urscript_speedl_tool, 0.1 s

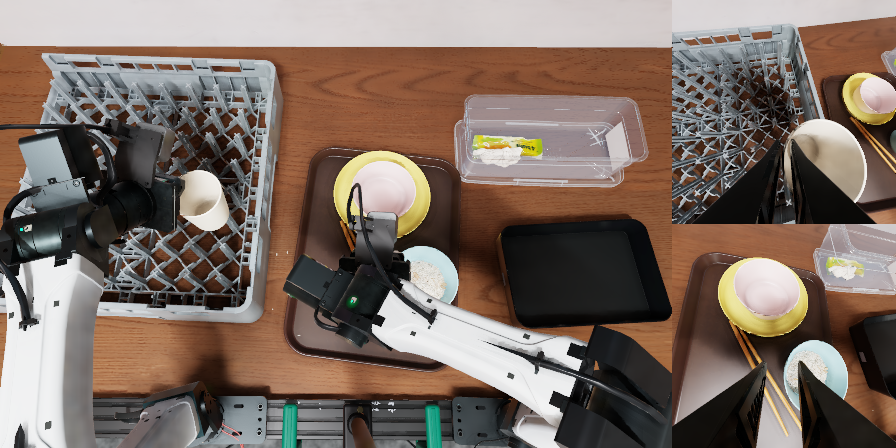R 75 680 184, 27 75 60, 96 -23 -15, 32. L -237 576 265, 21 77 60, 97 -7 -24, 9. Camera 791, 0 94 34, 100 1 0

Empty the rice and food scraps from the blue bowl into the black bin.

speedl(in_tool([-0.073, 0.034, 0.070, -0.10, -0.04, -0.10]), a=5) # right
rq_move(164) # right
speedl(in_tool([0.000, 0.000, 0.000, 0.00, 0.00, 0.00]), a=5) # left
rq_move(255) # left
